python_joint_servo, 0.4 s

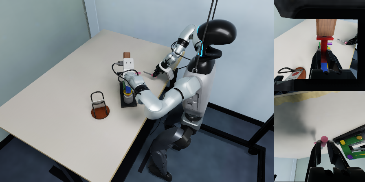R joints -102 -70 124 -40 -41 15 43, 259 -102 62, 47 14 -87, 2 99 17, 16. L joints -60 85 -42 -20 -79 30 -17, 327 108 208, 58 -66 -47, -78 -62 -9, 14. Camera -94 711 843, 35 -59 -73, -86 -52 1
right.servo_j([-1.786, -1.228, 2.164, -0.706, -0.718, 0.269, 0.749])
right.gripper.move(0.016)
left.servo_j([-1.047, 1.484, -0.733, -0.348, -1.374, 0.524, -0.294])
left.gripper.move(0.014)

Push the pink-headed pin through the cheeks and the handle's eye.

right.servo_j([-1.881, -1.285, 2.090, -0.686, -0.631, -0.010, 0.464])
right.gripper.move(0.000)
left.servo_j([-1.030, 1.473, -0.741, -0.363, -1.356, 0.494, -0.272])
left.gripper.move(0.000)
